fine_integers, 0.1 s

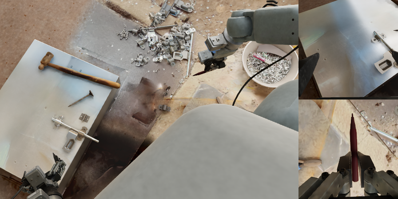R 284 -482 122, 9 20 -98, 92 -40 0, 9. L 412 203 231, 80 -12 -59, -14 -99 1, 101. Camera 88 17 1200, 23 -22 -95, -68 -73 0
28438,-48161,12222,-25222,-16450,-2720,937,41189,20311,23084,27244,-1877,13893,10140

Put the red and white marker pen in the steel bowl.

26081,-51402,12116,-26156,-15155,-2640,0,41188,20311,23083,27244,-1877,13892,10140
